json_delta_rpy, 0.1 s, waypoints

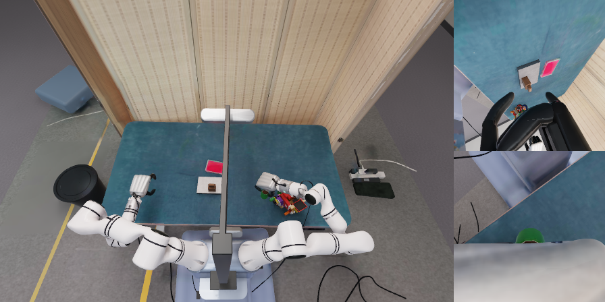R 297 -210 213, -33 9 -94, 59 80 -13, 38, tips -26 93 125, -43 123 147, -35 73 84, -48 74 69, -61 80 56. L 349 352 213, 31 -64 -70, 90 -4 44, 47, tips 31 86 122, 52 129 139, 44 73 82, 57 75 69, 70 80 55. Camera -156 -2 1303, 54 -1 -84, -1 -100 1

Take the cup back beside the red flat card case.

{"right": {"position": {"x": 16.4, "y": 28.0, "z": -1.8}, "rotation": {"roll": 0.1, "pitch": -1.4, "yaw": 1.0}, "grip": 0.00, "thumb": {"thumb_x": 0.0, "thumb_y": 0.0, "thumb_z": 0.1}, "index": {"index_x": 0.0, "index_y": -0.1, "index_z": 0.0}}, "left": {"position": {"x": 0.2, "y": -0.1, "z": 0.2}, "rotation": {"roll": -0.8, "pitch": -0.3, "yaw": -0.3}, "grip": 0.48, "thumb": {"thumb_x": -0.1, "thumb_y": 0.3, "thumb_z": -0.3}, "index": {"index_x": 0.0, "index_y": -0.4, "index_z": -0.1}}}
